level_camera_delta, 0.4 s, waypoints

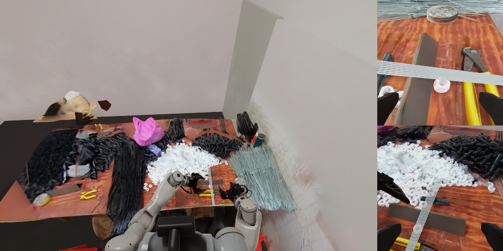R 227 1025 441, -28 56 78, 94 1 33, 82. L 99 1148 511, 83 56 8, 9 0 -100, 82. Camera 1189, -1 72 70, 100 1 0

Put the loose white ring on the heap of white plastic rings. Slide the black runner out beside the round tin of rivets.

R498533548484460477500 L500500500500500500500
